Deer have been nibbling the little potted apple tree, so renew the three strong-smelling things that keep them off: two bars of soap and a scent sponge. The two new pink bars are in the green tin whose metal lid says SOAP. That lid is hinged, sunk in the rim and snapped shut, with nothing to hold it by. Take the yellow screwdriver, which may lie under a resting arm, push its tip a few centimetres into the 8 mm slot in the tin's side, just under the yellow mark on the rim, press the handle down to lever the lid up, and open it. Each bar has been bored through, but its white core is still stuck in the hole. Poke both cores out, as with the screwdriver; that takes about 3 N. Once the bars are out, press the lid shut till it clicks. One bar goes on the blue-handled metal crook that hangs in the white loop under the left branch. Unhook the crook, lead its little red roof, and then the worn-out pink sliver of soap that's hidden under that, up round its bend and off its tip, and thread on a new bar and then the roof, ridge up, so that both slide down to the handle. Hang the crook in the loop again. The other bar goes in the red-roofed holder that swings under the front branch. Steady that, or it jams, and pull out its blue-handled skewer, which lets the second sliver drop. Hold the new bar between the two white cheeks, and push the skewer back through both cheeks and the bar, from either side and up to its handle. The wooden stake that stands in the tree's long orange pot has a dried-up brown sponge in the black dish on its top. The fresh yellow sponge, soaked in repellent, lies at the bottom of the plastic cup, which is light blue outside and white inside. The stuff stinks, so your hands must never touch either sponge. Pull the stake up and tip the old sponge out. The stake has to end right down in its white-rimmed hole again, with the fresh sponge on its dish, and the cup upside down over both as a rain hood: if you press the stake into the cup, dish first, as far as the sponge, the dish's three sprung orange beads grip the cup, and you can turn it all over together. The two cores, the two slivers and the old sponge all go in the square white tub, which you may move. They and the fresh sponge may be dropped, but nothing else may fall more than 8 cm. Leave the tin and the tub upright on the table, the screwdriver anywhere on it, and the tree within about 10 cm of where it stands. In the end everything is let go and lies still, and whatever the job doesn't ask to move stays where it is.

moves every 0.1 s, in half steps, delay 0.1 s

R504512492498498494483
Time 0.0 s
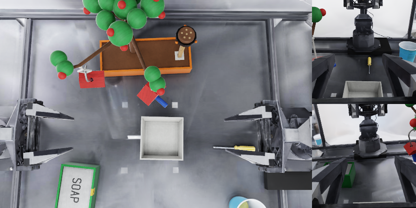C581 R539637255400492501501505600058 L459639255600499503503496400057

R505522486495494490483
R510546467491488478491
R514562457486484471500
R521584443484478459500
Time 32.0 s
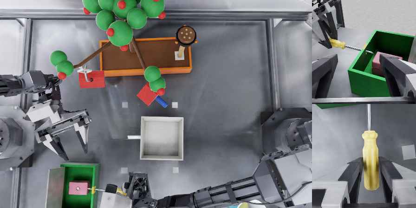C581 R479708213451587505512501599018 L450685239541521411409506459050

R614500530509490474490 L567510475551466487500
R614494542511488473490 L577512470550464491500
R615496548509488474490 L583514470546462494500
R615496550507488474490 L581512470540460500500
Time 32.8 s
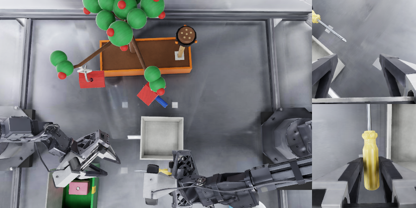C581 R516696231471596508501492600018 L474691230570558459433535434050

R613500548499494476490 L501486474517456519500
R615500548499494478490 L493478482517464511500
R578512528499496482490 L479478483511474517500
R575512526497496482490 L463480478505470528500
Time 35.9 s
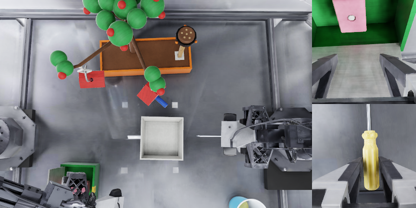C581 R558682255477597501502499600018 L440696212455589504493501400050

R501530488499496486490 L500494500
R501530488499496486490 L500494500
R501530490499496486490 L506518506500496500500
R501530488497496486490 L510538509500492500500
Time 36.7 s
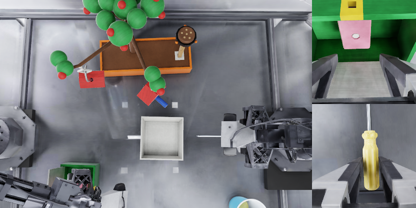C581 R558682255477597501502499600018 L442703214455589502497501400050

R501530488499496486490 L496524504
R501530490497496486490 L494520504
R501530488497496486490 L494518504
R501530488497496486490 L494518504
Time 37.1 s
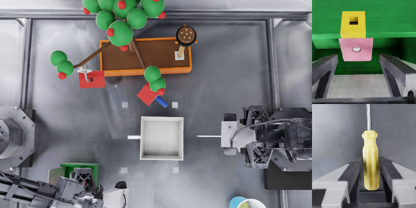C581 R558682255477597501502499600018 L443707214455589502498501400050

R501530488499496486490 L494518504
R501530488499496486490 L492518504
R501530488499496486490 L492518504
R501530488497496486490 L492512504
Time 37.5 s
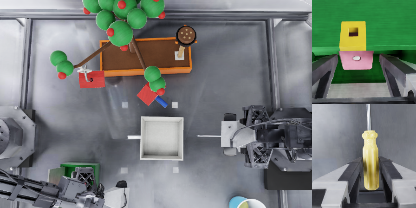C581 R558682255477597502502499600018 L443710214455589502498501400050

R501530488497496486490 L494504504
R501530488497496486490 L494500504
R501530488497496486490 L494500504
R501530488499496486490 L494500504
R501530488499496486490 L492500504
R501530488497496486490 L494500502
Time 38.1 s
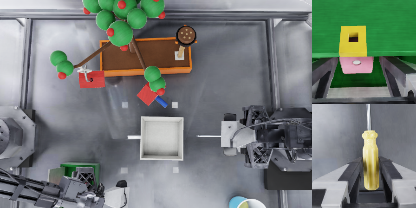C581 R558682255477597501502499600018 L442711214455589502498501400050

R501530488497496486490
R501530488497498486490
R501530488497496486490
R501530488499496486490
R501530488499496486490
R501530488499496486490
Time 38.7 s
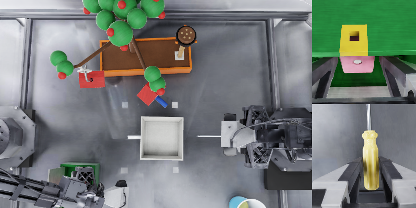C581 R558682255477597501502499600018 L442711214455589502498501400050

R501528488497496486490
R501530488497496486490
R501530488497496486490 L500500500500498500475
R501530488497496486490 L500500500500498500475
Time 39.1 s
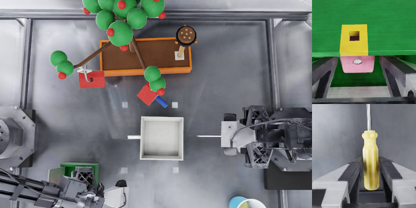C581 R558682255477597501502499600018 L442711214455589502498501400045

R501530488497496486490 L500500500500500500486
R501530488499496486490 L500500500500500500489
R501530490499496486490 L500500500500500500488
R501530490499496486490 L500500500500500500488
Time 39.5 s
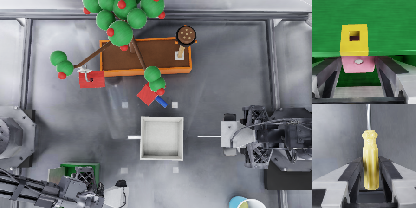C581 R558682255477597501502499600018 L442711214454589502498501400038

R501530488497496486490
R501530488497496486490
R501530488497496486490
R501530488499496486490
R501530488499496486490
R501530488499496486490
R501530490497498486490
R501530488497496486490
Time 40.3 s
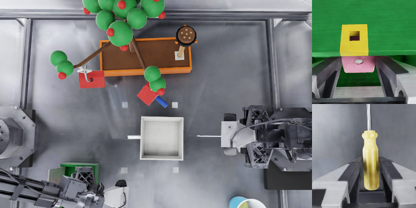C581 R558682255477597501502499600018 L442711214454589502498501400038

R501530488497496486490
R501530488497496486490
R501530488497496486490
R501530488499496486490
R501530490499498486490
R501530490499496486490 L500488500
R501530488497496486490 L500476500
R501530488497496486490 L502452500
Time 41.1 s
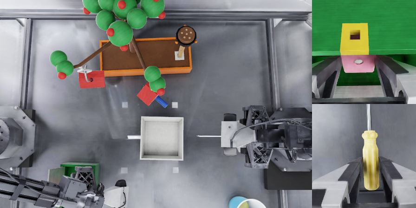C581 R558682255477597501502499600018 L442711214454589502498502400038

R501530488497498486490 L506428498
R501530488497496486490 L526406501495494486490
R501530488497496486490 L540394506491490476490
R501530488499496486490 L571408518486484461490
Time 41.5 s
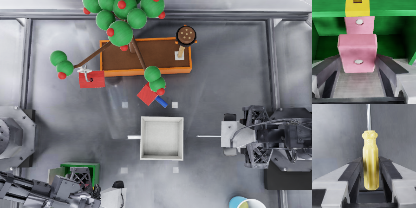C581 R558682255477597501502499600018 L442700215455589501498501400038

R501530490499496486490 L594426527483478449490
R501530490499496486490 L612438532483476441490
R501530488497496486490 L620440536483478437490
R501530488497498486490 L624438538487482435490
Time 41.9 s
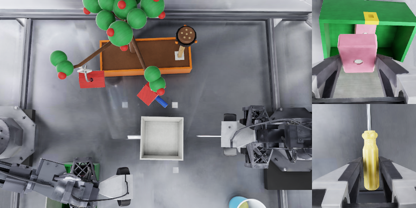C581 R558682255477597501502499600018 L453690220476597491509493401038

R501530488497496486490 L628436542489482432490
R501530488497496486490 L626444542493486432490
R501530488499496486490 L624448544494486430490
R501530490499496486490 L612466546498490430490
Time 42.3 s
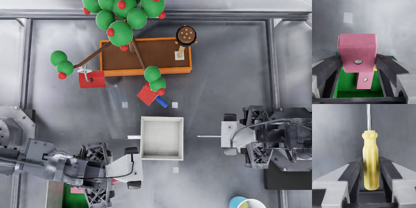C581 R558682255477597501502499600018 L476681228519597483516480403038

R501530490499496486490 L601482547503492432490
R501530488497498486490 L584504546507496436490
R501530488497498486490 L572516542511498437490
R485532487497496486490 L564526543513498441490
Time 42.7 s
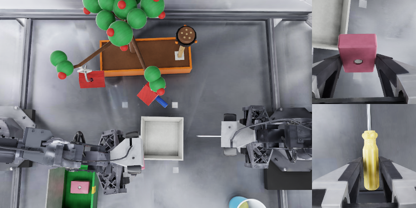C581 R558682255477597501502499600018 L492681237554583487512477403038

R469536488497496486490 L560532541515500445490
R457534488497496488490 L558538543515500447490
R451534488499496488490 L558538543515500447490
R449534489499496490490 L556538541517502449490
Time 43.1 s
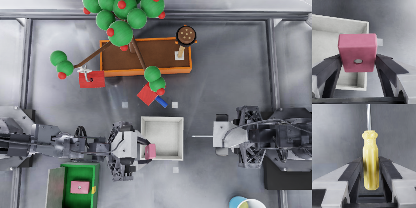C581 R554684255478598501502499600018 L501687244578562495506484402038

R449534489497498490490 L554536539517500449490
R465532488497498490490 L548534536518500455490
R479528487497498490490 L542528532514498459490
R491528488497496488490 L531518522510498469490
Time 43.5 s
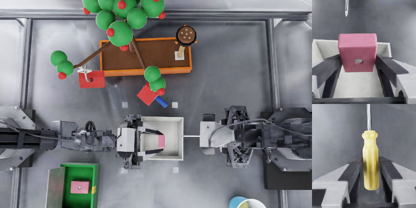C581 R548685255478598501502499600018 L510695251592539500503494400038

R495528488497496488490 L525508517509498476490
R495528488497498488490 L518496507505500484490
R495528488499498488490 L516488505501500488490
R495528488499496488490 L512484503502500492490
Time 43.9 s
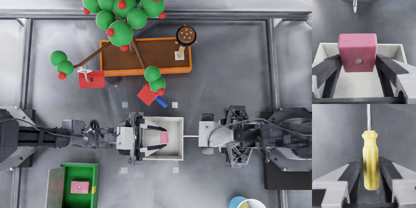C581 R547685255478598501502499600018 L512699254595530503504498400038

R495528486499496490490 L512484501500500494490
R497528486497496488490 L512484501500500494490
R495528486497498490490 L512482499500500494490
R495528486497498490490 L512484499500500494490
R497528486497496488490 L512484501500500494490
R497528486497496488490 L512484501500500494490
R497528486497496488490 L510484499500500494490
R497528486497496488490 L510484499500500494490
R497528486497496488490 L510484501500500494490
R495528488499496490490 L510484501500500494490
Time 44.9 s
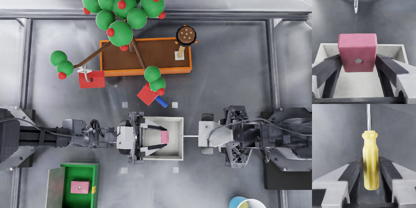C581 R547685255478598501502499600018 L512699254595530503504498400038

R495526488499496490490 L510484499500500494490
R495528488499496490490 L510484499500500494490
R497528486497496488490 L510484499500500494490
R497528486497498488490 L510484499502500494490
R497528486497496488490 L510484499500500494490
R495528486497496490490 L510486499500500494490
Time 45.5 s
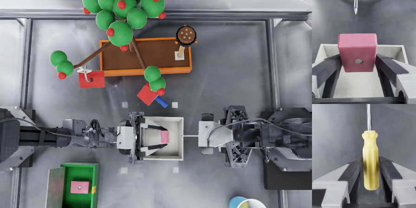C581 R547685255478598501502499600018 L512699254595530503504498400038

R495528486497496490490 L510486497
R497528488499496488490 L508488498
R497528488499496488490 L508488498
R497528486497496488490 L506490498
R497528486497496488490 L508488498
R497528486497496488490 L508488498
R495528488499496490490 L508488498
R495528488499496490490 L508488498
R495528486497496490490 L506490498
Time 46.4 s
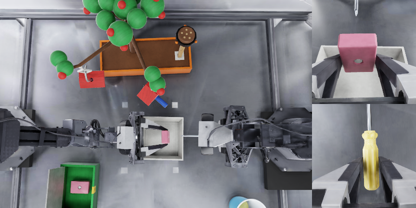C581 R547685255478598501502499600018 L512698254596529503504498400038

R497528486497498488490 L506490500
R497528486497498488490 L508488498
R493546488498494494490 L508488498
R489562489498492496490 L506490498
R493566488498494496490 L508488498
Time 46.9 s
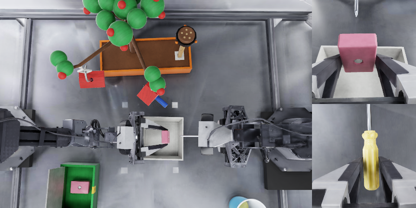C581 R546685255477597501502499600018 L512698254596529503504498400038

R491560488498494492490 L506490500
R487554487497494490490 L506490498
R487552489497496490490 L506490498
R491546488497496490490 L508488498
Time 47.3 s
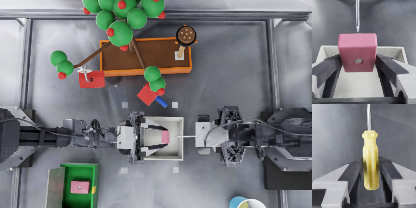C581 R543690255472596500499500600018 L512698254596529503504498400038

R493540488497496488490 L506490498
R491538486497496486490 L506490500
R487534487497496488490 L506490498
R481530487497496490490 L506494498
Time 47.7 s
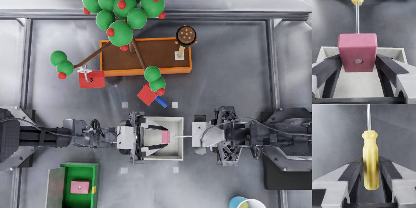C581 R542691256473596500499500600018 L513698254596528503504498400038

R487530487497496490490 L506494498
R493530488497498490490 L506492500
R495530488497498490490 L506492500
R495530488497498490490 L506492498
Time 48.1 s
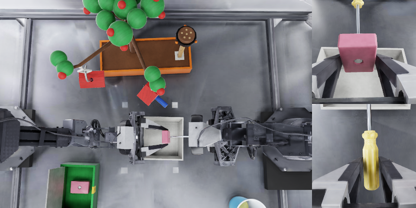C581 R540691255473596500499500600018 L513698254596528503504498400038

R497530486497496490490 L504494498
R497530488499496488490
R497530488499496488490
R497530486497496490490
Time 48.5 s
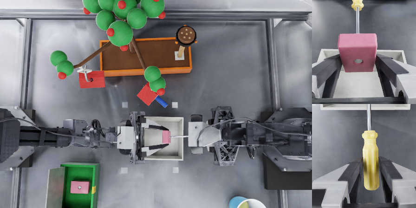C581 R540691256473596500499500600018 L513697254596528503504498400038

R497530486497498490490
R497530486497498490490
R497530486497496490490
R497530486497496490490
R497530486497496490490
R497530486499498490490
R491530486499498488490
R483528485499498488490
R477530483497496488490
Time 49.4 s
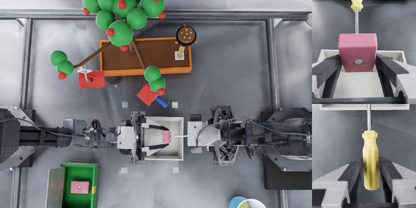C581 R540691256473596500499500600018 L513697254596527503504498400038

R477530483497496490490
R479532483497496490490
R481532485497498490490
R481534485499498490490 L496502500
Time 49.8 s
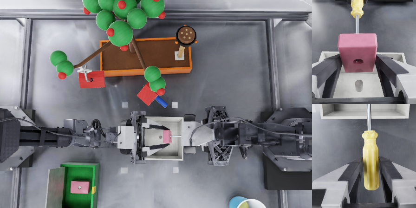C581 R536691256474597500499500600018 L514697254596527503504498400038

R481534483499496490490 L496502502
R485534483497496490490 L496502500
R491532484497496490490 L498504500
R495532484499496490490
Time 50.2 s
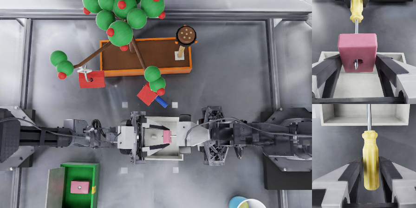C581 R534691256474597500500500600018 L514697254596527503504498400038

R497532484497496490490 L496502498
R497532484497496490490 L496504498
R497532484497498490490
R497532484499496490490 L496504500
R499534484499496490490 L496504500
R499534484499496490490
R497532484497496490490
R499532484497496490490
R499532484497496490490
R499532484497496490490
R499532484497496490490
R521530485500496492490
R543526484498498494490
R561522485498498494490
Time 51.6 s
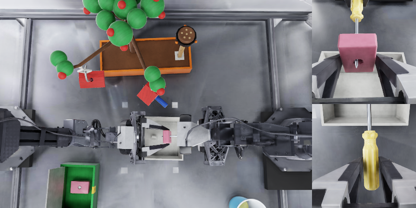C581 R535691256473596500499500600018 L514697254596527503504498400038

R567520485498498494490
R577506488498498494490 L488496499502506500490
R588492492498498494490 L476494495502510502490
R586484496500498494490 L454480492504518502490
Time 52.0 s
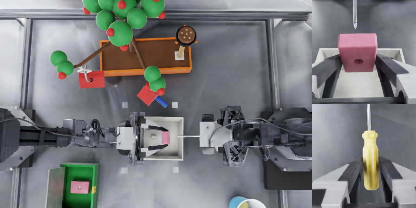C581 R546687256469595500500500600018 L512698253596528501501499400038

R578484498500500494490 L438470493506524500490
R558496497499498490490 L413472490508532504490
R542504496497498488490 L395478487510536505490
R524518493497496486490 L387500490509532512490
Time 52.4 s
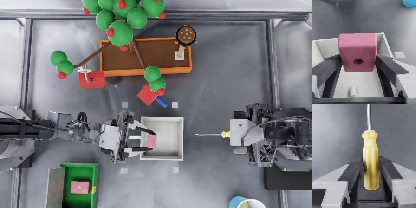C581 R557680256465594501501499600018 L502695251595530489488501401038

R510526492497496486490 L387522492505528516490
R501530488497496486490 L394544495501524520490
R501532490497496486490 L398556499499520524490
R501532490497496486490 L430564502499512518490
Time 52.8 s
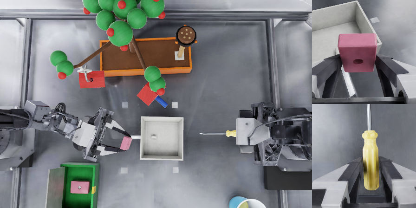C581 R560679257465594501501499600018 L481699249587540471468502405038

R501530488497496486490 L460566502499506510490
R499530488497496486490 L480558499498502506490
R499530488497496486490 L486546501
R499530488497496486490 L492526502
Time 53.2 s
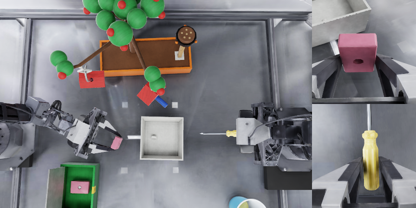C581 R560679257465594501501499600018 L474708249583545467463500407038

R499530488497496486490 L494516502
R499530488497496486490 L494512502
R499530488497496486490 L494510504
R501526490497496488490 L494510504
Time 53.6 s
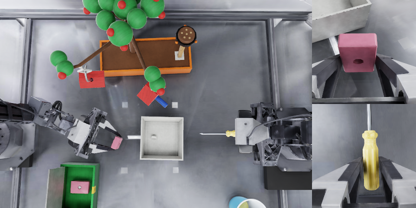C581 R560680257466594501501499600018 L474709249583545468464500407038

R500516492500498492490 L494508502
R500508496 L494510502
R500506496 L494510502
R500506498 L494510502
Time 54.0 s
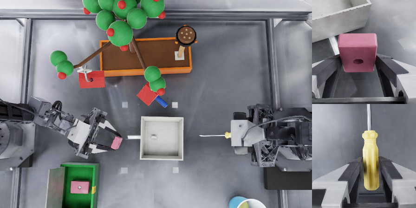C581 R560682256469595500500500600018 L474709249583545468464500407038

R500506498 L494510502
R500506498 L494508502
R500506498 L494508502
R500506498 L494508502
R500504498 L494510502
L494508502
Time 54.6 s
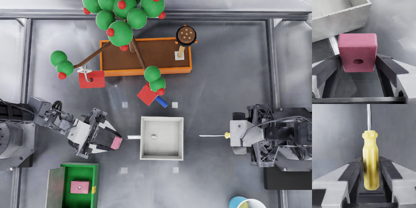C581 R560682256470595500500500600018 L474709249583545468464500407038

L496508502
L496508502
L496506502
L496506502
L496506502
L496506502
L496508502
L498506504
L498504502
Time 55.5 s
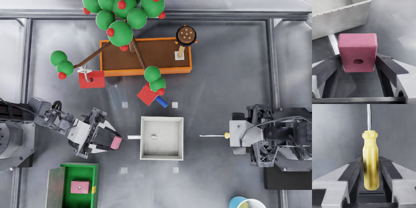C581 R560683256471596500500500600018 L473710249583545468464499407038

hold
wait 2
L498508500
L498514500
L500512500
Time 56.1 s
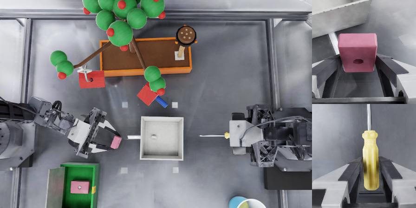C581 R560683256471596500500500600018 L473711249583546468464499407038

L502512500
L502514500498498498490
L504512500
L504504500
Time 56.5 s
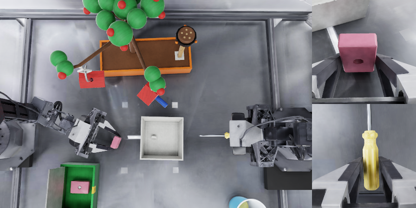C581 R560683256471596500500500600018 L473713249583546468465499406038

L504500500
L504498500
L504498500
hold
L504498500
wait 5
L502500500502502498514
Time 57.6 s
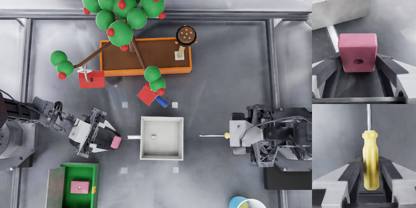C581 R560683256471596500500500600018 L473714249583545468465498406038

L502500500502502500514
L500500500500500500511
hold
hold
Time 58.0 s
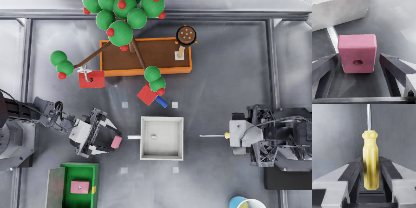C581 R560683256471596500500500600018 L473714249583545468465499406050

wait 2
L496494502
L490486503
L480470507
L473460511
L467434512498500502500
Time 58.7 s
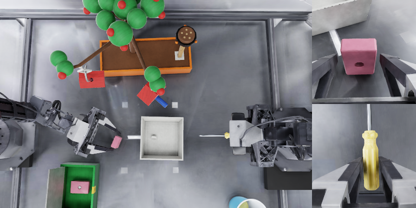C581 R560683256471596500500500600018 L473712250584544468465500406051

L465412512
L478416509508496508500
L492432508521490511500
L512468505527482521500
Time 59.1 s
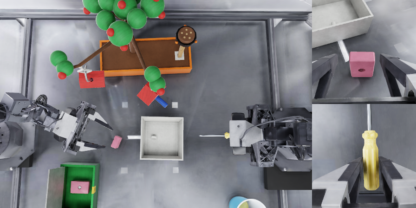C581 R560683256471596500500500600018 L468696253583547471467499405051

L528492503527476527500
L536504500522472531500
L534502498516468533500
L519498487510466538500
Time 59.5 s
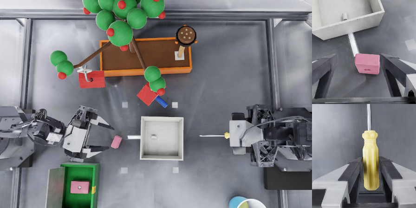C581 R560683256471596500500500600018 L471696252576564489480508402051

L507494474508470540500
L483486449502474544500
L464482432495474550500
L445476409491482551500
